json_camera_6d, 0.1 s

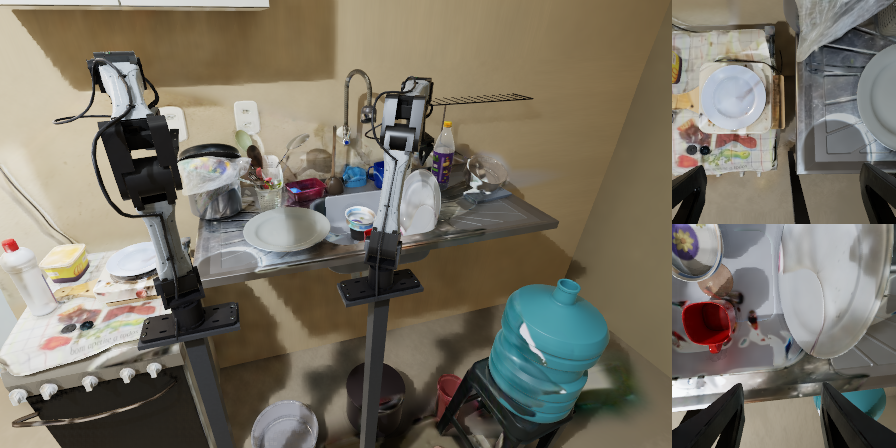R 256 -198 1138, 10 78 62, 95 -25 16, 50. L -449 -160 853, -13 55 83, 96 -13 24, 98. Camera 608, 0 -86 -50
{"right": {"position": [0.256, -0.198, 1.138], "rotation": [-0.280, -0.576, 0.768, 0.955, -0.252, 0.159], "gripper": 0.050}, "left": {"position": [-0.449, -0.160, 0.853], "rotation": [-0.239, -0.828, 0.508, 0.962, -0.131, 0.240], "gripper": 0.098}}

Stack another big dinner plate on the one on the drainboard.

{"right": {"position": [0.324, -0.215, 1.189], "rotation": [-0.301, -0.790, 0.534, 0.951, -0.210, 0.226], "gripper": 0.050}, "left": {"position": [-0.449, -0.160, 0.853], "rotation": [-0.239, -0.828, 0.508, 0.962, -0.131, 0.240], "gripper": 0.098}}
